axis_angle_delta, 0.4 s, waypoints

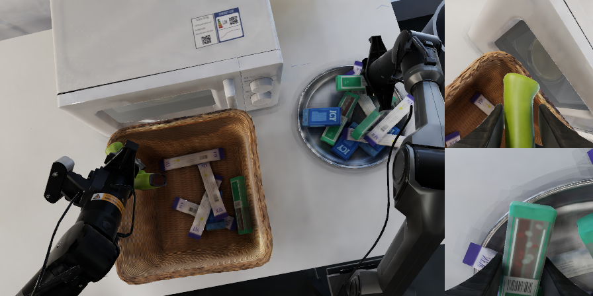R 444 -412 39, 14 8 -99, -99 7 -13, 35. L 309 116 257, 67 -3 -74, 57 -62 54, 31. Camera 158 -104 889, 22 6 -97, -16 -98 -10

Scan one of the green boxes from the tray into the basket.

right position: -0.1 0.0 1.5; rotation: 0.28 -0.78 -0.57 0.2; gripper: 3.1
left position: 0.0 0.0 0.0; gripper: 0.0
